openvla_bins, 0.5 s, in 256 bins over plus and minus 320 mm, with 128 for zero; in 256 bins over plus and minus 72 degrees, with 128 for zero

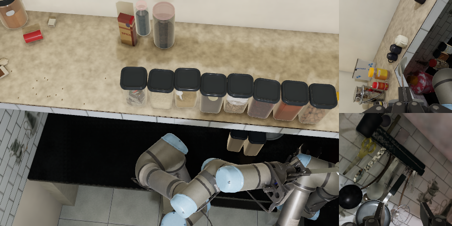R 688 197 1901, 38 -90 21, 71 13 -70, 50. L 442 190 1192, 91 2 42, -28 76 58, 2. Camera 2228, 0 -46 -89

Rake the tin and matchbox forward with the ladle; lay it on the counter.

128 128 128 128 128 128 147 110 70 121 156 120 105 0
